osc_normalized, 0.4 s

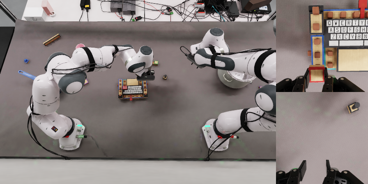R 436 -379 173, 0 0 -100, 67 74 0, 44. L 374 -10 88, -2 0 -100, -5 100 0, 31. Camera -154 26 1214, 34 1 -94, 1 -100 -1

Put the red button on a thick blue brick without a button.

[0.000, 0.000, 0.000, 0.000, 0.000, 0.000, 0.02, -0.004, 0.002, -0.019, -0.001, -0.017, -0.005, 1.00]
